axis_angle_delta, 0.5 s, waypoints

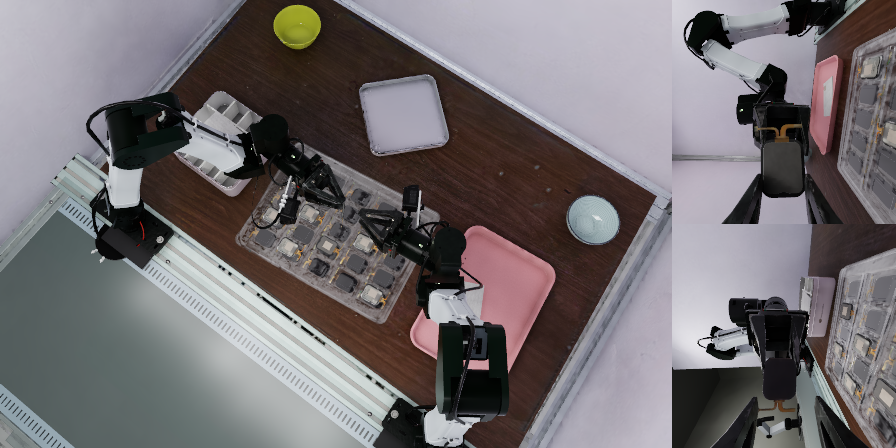R 268 -46 159, -6 100 -6, 2 -6 -100, 45. L 266 16 161, -10 -99 -2, -3 2 -100, 33. Camera -17 -179 1175, 23 16 -96, 58 -81 0

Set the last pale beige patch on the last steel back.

right position: -0.8 -9.2 -2.0; rotation: -0.95 -0.30 0.07 23.4; gripper: 3.2
left position: 2.7 -3.0 -2.0; rotation: 0.38 0.77 0.51 25.0; gripper: 2.3
